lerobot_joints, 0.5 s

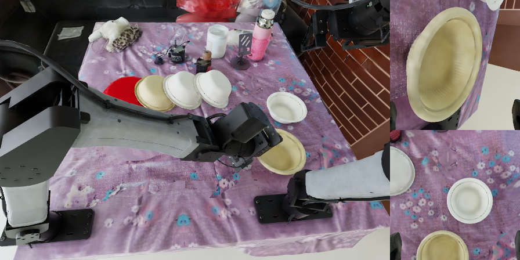R joints -12 77 99 -83 -7 -12, 277 -350 308, 49 2 -87, 2 -100 0, 98. L joints -76 118 79 3 0 -91, 139 -239 92, 20 -78 -60, 16 -57 80, 98. Camera -101 -13 561, 55 -8 -83, -8 -100 5
{"right_j1.pos": -12.5, "right_j2.pos": 77.0, "right_j3.pos": 98.6, "right_j4.pos": -83.3, "right_j5.pos": -6.9, "right_j6.pos": -11.8, "right_grip.pos": 100, "left_j1.pos": -75.8, "left_j2.pos": 118.3, "left_j3.pos": 78.6, "left_j4.pos": 3.2, "left_j5.pos": -0.1, "left_j6.pos": -91.0, "left_grip.pos": 99}

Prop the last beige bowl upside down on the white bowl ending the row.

{"right_j1.pos": -12.5, "right_j2.pos": 77.0, "right_j3.pos": 98.6, "right_j4.pos": -83.3, "right_j5.pos": -6.9, "right_j6.pos": -11.8, "right_grip.pos": 100, "left_j1.pos": -76.2, "left_j2.pos": 122.3, "left_j3.pos": 81.5, "left_j4.pos": 5.3, "left_j5.pos": -1.0, "left_j6.pos": -91.2, "left_grip.pos": 100}
